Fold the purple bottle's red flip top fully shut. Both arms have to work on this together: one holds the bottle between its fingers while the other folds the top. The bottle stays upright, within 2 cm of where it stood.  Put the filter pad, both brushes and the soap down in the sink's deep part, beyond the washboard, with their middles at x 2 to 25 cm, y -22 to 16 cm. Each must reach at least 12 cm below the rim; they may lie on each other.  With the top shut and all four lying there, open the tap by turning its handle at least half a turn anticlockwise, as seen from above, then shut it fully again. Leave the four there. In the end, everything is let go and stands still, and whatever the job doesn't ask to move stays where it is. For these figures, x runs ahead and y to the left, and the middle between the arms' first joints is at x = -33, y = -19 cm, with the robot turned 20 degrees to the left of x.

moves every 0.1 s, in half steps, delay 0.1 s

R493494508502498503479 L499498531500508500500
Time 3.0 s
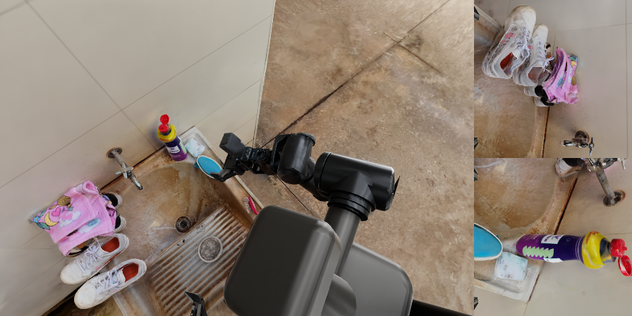C568 R481693327424559527534500594107e587686289 L452692217424529559561497579107e557648137

R487490519501498506479 L498498561500516500500
R486490524501498506483 L496492578501520502500e426552470
R491492517502498503495e509494532 L497492552501512502500e438532468
R491492517503498505478e514490538 L500492553501516502494
R490490526503498505478 L500496566500518500494
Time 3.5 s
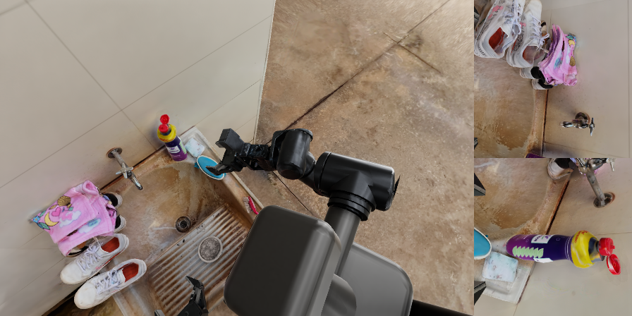C568 R477690330420554526531501595081e588685293 L452693231432530567570498571106e547657134

R487492526503498505484 L496490578501520502495
R489492518 L495488553501514502500
R492494518502498503477e513488532 L494490551501514502500
R488490520501496506478e514486538 L498494565500516500500
R488490532504498507484 L497492577501520502500
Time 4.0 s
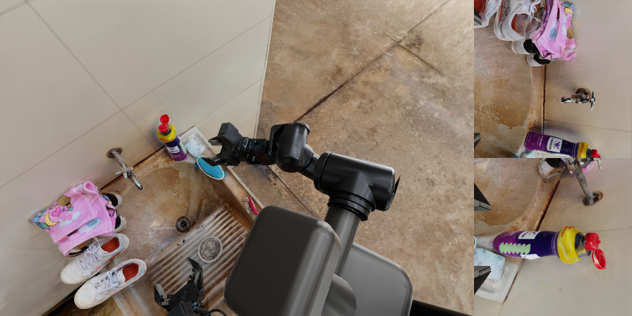C568 R474687335417550525529501596047e590684299 L451692246442530576579498561101e536667137

R491494517 L497492552501514502500
R491494517502498503477 L496494550499512503493
R486488519501498506478 L500498564498516501493
R484488525504498507484 L497494577501520502495
R491492517502498503495e505492520 L496492550501514502500
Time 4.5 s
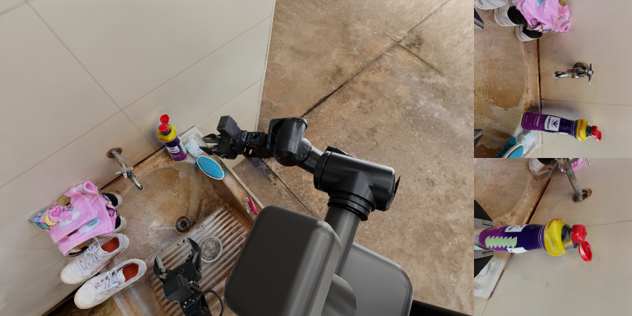C568 R471685339414545524527501596023e590682304 L451691261454530583587499549095e523678145

R490494515502498503477e503492521 L496494550501512502500
R485488522503498505478 L497498564500516500500
R483488523502498508488 L496494578500520500500
R488490516 L494492551501512502500
R490494515502498503500 L496492550501512502493
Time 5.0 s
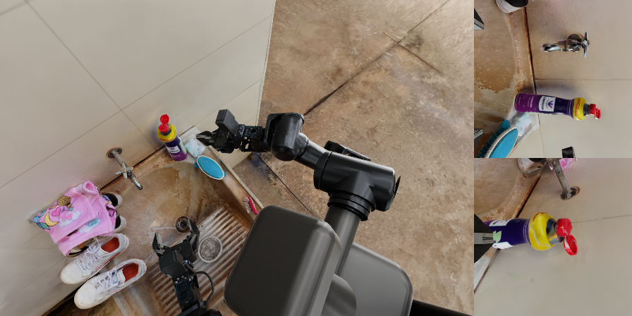C568 R468683343411540522525501597000e590681308 L450690275464530588593499538095e510685155

R485490518503496505500 L499498563500518500493
R480488522502498508500 L495494576500522500495
R487492514 L493494550498512501500
R486492512502498503500 L493492550499514503500
R483490514503496505500 L497498564500520500500
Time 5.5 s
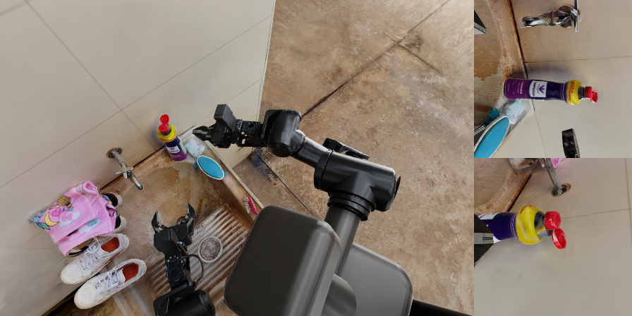C568 R464680346409536521523501597000e588681310 L450690289477531592597499524089e498687165

R479488521502496508500 L492496576500522500500
R486492512 L493494550501514502500e445494533
R486492512502498503500 L493496550499506503495e456494536
R483490514503498505500 L491500562498502501495
R479488519502498508500 L493496577500504500500
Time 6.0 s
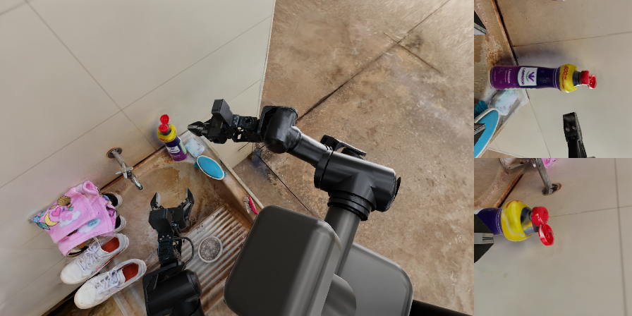C568 R460678350407531519520501598000e586680313 L448690304487531594599500514086e487687176

R485492511 L493498550
R486492512502498503500 L491498549
R481488515503496505500 L489500561e464486546
R480488518502498508500 L489496570e458482551
R486492512 L490498547
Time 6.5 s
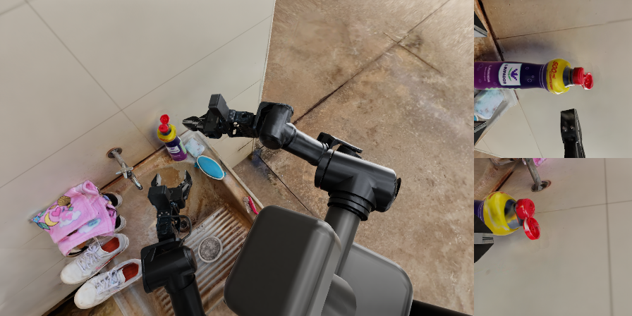C568 R456675354405525518518500598000e584680315 L446690318488532594599499513085e481686188

R489496509501498502500 L493496541
R489494509502498503500 L492500539
R490492510 L494498538e470482524
R491496505501498502500 L494498531e464480513
R491496505 L491500521
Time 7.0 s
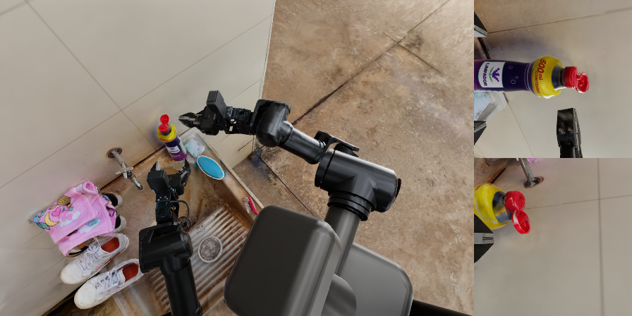C568 R454674355404523517517500599000e582680317 L444690326488531594599499513085e476683195

R494498506501498502500 L494500517
R496496505 L498500517
R496498505 L500498516e475486505
R495498503501500502500 L499498514e471484502
R497498502 L492500511
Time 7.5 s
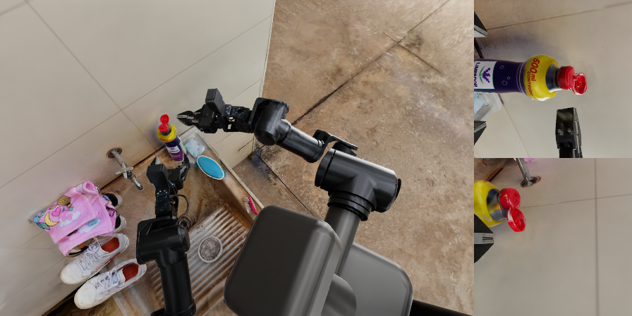C568 R452673356404522516516499599000e581680318 L443690331488531594599499513085e472680198

R497500502 L495500512
L500500509
L503498505e490494499
Le489494497
hold
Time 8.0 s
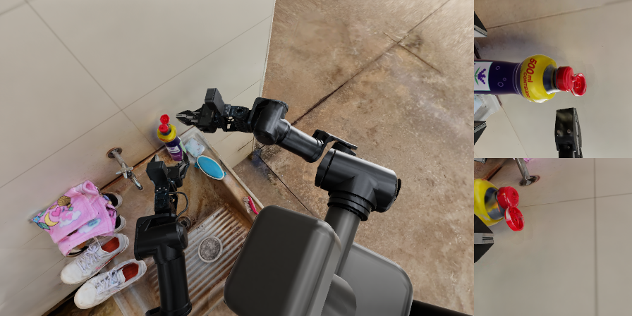C568 R452673357404521516516499599000e580680318 L443690332488531594599499512085e469678199

hold
hold
R488500502499498503500 L494510526
R477500504 L491516549
R480500502 L498512545
R482498501 L496508539e483478530
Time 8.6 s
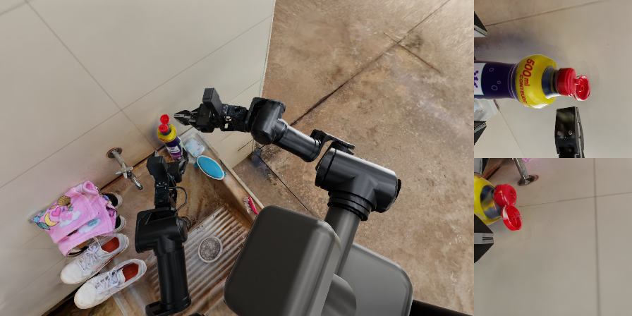C568 R449673357403520515515500599000e578680319 L442693338488531594599500513085e468676204

R483500503 L495510535e479476528
R483500503500498500500 L495508532
R485500502 L500506528
R492498502 L501502518
R491498500 L499502514e482482508
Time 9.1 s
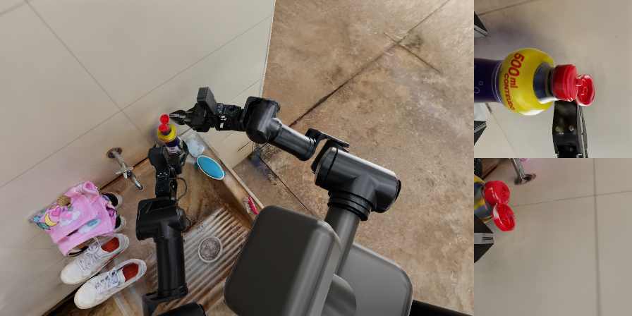C568 R446673357403520514514500599000e575680320 L440695345488531594599500513085e466672210

R489500501 L499502514e477478508
R489500501 L495504512
R490500503 L497504511
R492500502 L501502513
R491500500500498500500 L501502513
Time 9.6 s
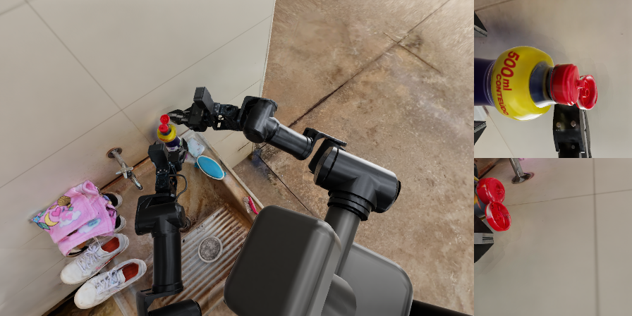C568 R443673358403520514514500599000e573680321 L440696348488531594599500513085e464669213

R491500500 L501500511e484482509
R497500502 L501498506500500500492e483484503
L498500501499500503492
L497500499501500502484
L500502500500500500484
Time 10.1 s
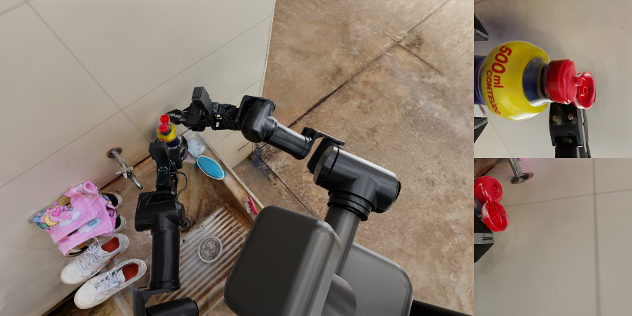C568 R442673357403520513513500599000e572680321 L440696350488531594599500513075e463667214

L499504498500500500484
L500502500500500500484
L500502500500500500484
L500500500500500500484
L500500500500500500484
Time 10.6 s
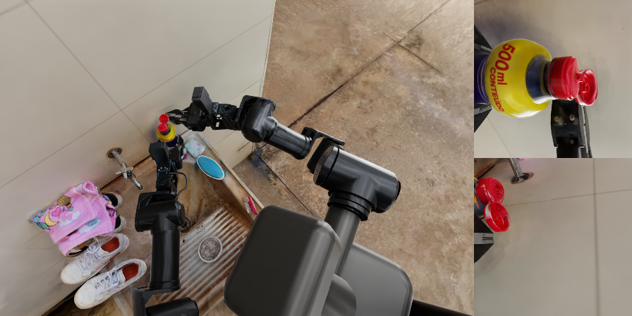C568 R442673358403520513513500599000e572680321 L440696349488531594599500513053e463668214

L500500500500500500492
L500500500500500500492
L500500500500500500492
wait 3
R491492491
R482484485
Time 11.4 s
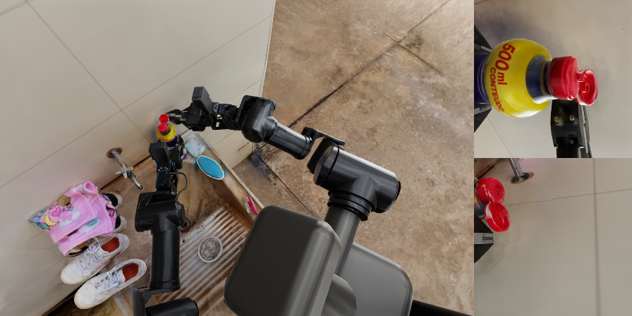C568 R442673358403521513514500599000e571680321 L440696349488531594599500513053e463668214

R483470482
R489464485
R494460485
R496462489
R495464482
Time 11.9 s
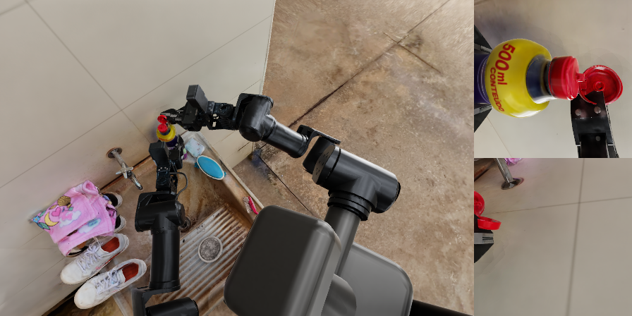C568 R440667354403521513513500599000e568680322 L440696349488531594599500513053e463668214

R494466478
R494476469
R494486464
R494498460
R496506463
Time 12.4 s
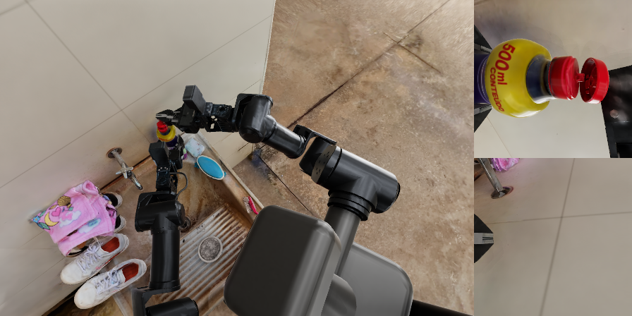C568 R439662348403520513514499599000e566681322 L440696349488531594599500513053e463668214

R499506478
R500508488
R500508496
R498506497
R499504498
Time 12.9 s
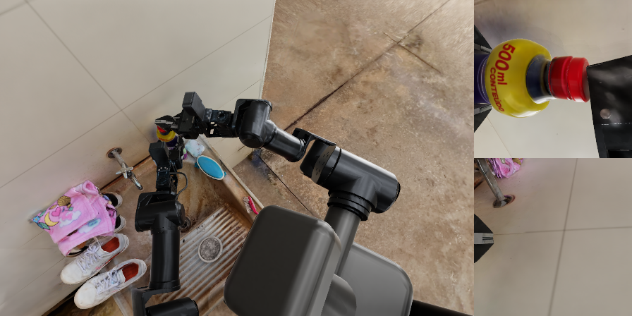C568 R439663345403520513513499599000e566681320 L440696349488531594599500513053e463668214

R499496498
R499490498
R499478498
R500468500
R498476501
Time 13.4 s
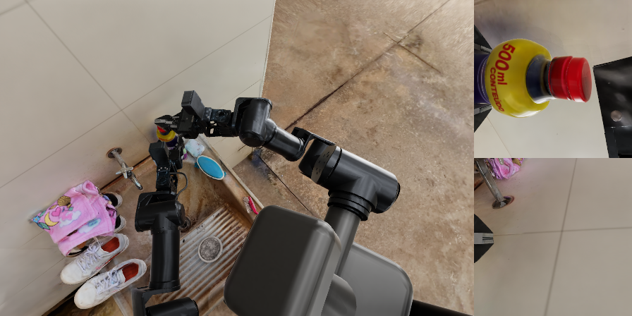C568 R439660345403521513513500599000e565681321 L440696349488531594599500513053e463668214

R498488501
hold
hold
hold
R525498509 L500500500500500500528
R554498518 L500500500500500500528
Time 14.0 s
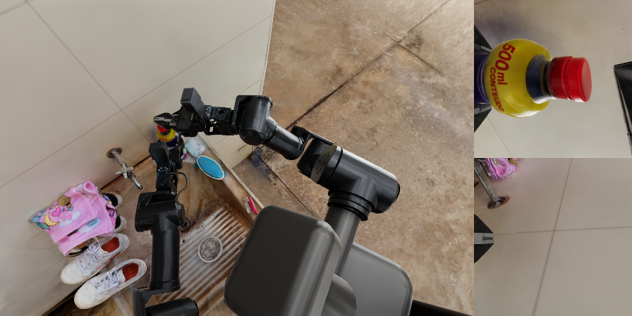C568 R440658345403520513513500599000e566681321 L440696349488531594599500513058e462667214

R565510518501500497514 L500500500500500500521
R565522509500502496506 L500500500500500500506
R547526499497504490508 L504492470491496496500e471488473
R533528493495508487500 L507482443483494494500e459486452
R524520489494508490500 L507470432480496497500
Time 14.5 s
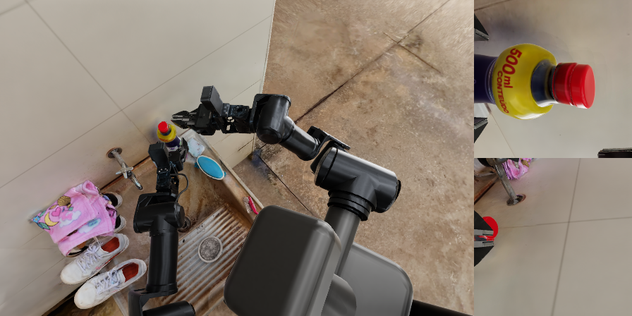C568 R453662347405526515516501599008e575681318 L441696343486538592599498516079e460667210

R513510490496504493500 L507476459489496497500
R515516489495506491509 L508484457488496495506
R519522485494508490509 L514496439481492490506
R519522480495508491506 L510492440482492492505
R521528479493508488510 L516498443479492491505e487492480
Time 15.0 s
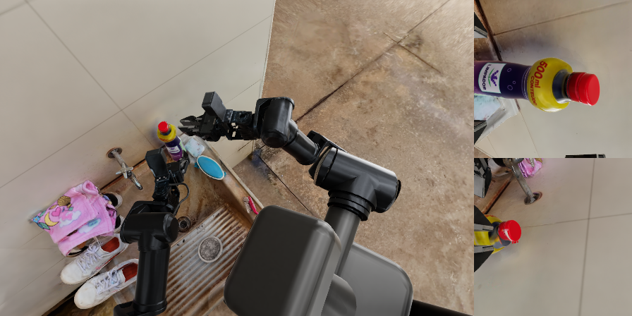C568 R458667344408535520523503597017e573683314 L444694330484553584597494522084e455666202

R525534475492508486509 L519510436474490490500e489494485
R517520481495508491507 L513506454481494495500
R516522480494508490511e497504490 L514506455482494492500
R521530477492508486509e492504491 L521516440475492489500
R518524487496506489506 L517510453482494492500
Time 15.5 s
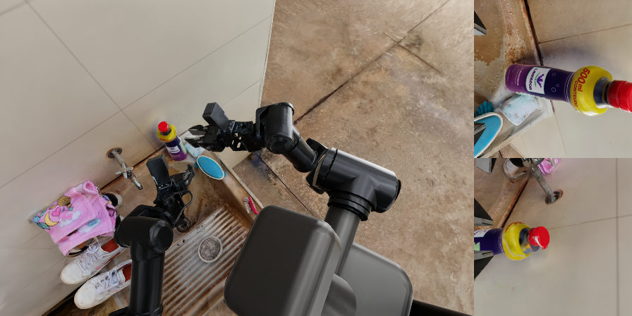C568 R464675339415547524530505595032e571686308 L448698314484571568595492531088e454666200

R518522483496508489510 L518510455482492492507
R522528478495510487509 L523516443475490489507
R514520481493508492507e488506479 L520514454482494489505e495496491
R515522482492508491511e505498502 L517516453481492490505e488492486
R525534484494510485509 L516520438475490491500
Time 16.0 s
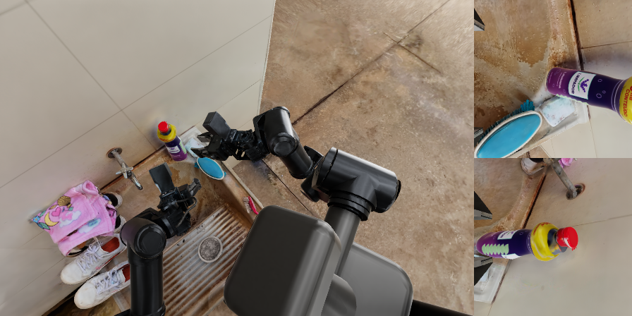C568 R468681334422556528538507592044e568688303 L453701302486583553591490539095e456667199

R521530488495508487506 L515516453480494493500
R519530480493506488510e508500498 L516520450479492491500
R524536477492508486509e510500494 L521524440473490488500e479482479
R520532482495506487507 L516520454479492491500e472474479
R519532480492508486511 L509520454476492495507
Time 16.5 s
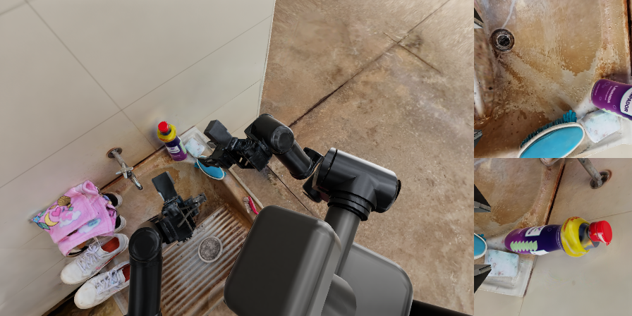C568 R474688330431566531545506589058e570688303 L458706288491594534587491548097e453665196

R522538474491510484509e526494510 L520522445472490491507
R513528479494506490507e538488527 L513520463480494493505e480478488
R521532481497504486510 L513522463480492493500e475470489
R523536480493508483509 L515524448472490491500
R519536480492510482515e521488525 L522538442472492491500
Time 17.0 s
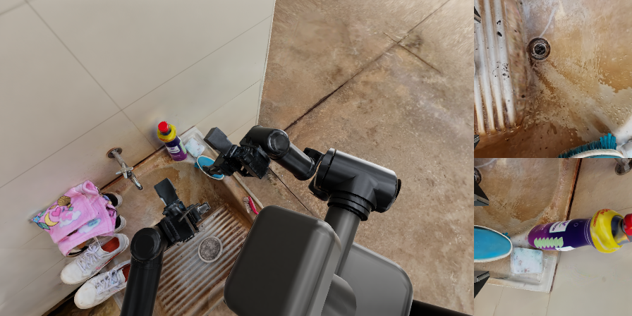C568 R479695326442575532553505584073e574686306 L464712277499599513582494556103e449660193

R512530484494508485511e525482545 L519546444477492492500e486482483
R514528488497506486507 L521546443478492494500
R511518491497502490500 L512528464487496498500
R509528495497502490500e518478540 L516534471487496493500
R505538497496506489500e509486525 L520548466481494490500e492486507
